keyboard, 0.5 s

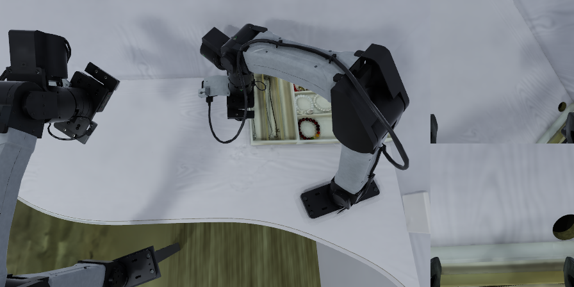R 36 675 319, 2 100 1, 0 -1 100, 97. L -267 509 242, 2 91 42, 56 -36 75, 98. Camera 749, -5 96 28, 100 5 0

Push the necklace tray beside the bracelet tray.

R> a40 r56 s57 k2 q1 l1
